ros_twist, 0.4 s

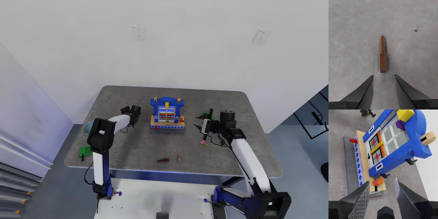R 338 -166 261, 55 67 -50, 78 -20 59, 32. L 487 288 51, 55 44 -71, 62 -78 -1, 27. Camera -105 -5 890, 64 3 -77, 5 -100 1

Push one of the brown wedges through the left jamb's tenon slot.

right_twist: {linear: {x: -0.008, y: -0.045, z: -0.021}, angular: {x: 0.61, y: 0.34, z: -0.13}}
right_gripper: {position: 0.032}
left_twist: {linear: {x: 0.000, y: 0.000, z: 0.000}, angular: {x: 0.00, y: 0.00, z: 0.00}}
left_gripper: {position: 0.028}
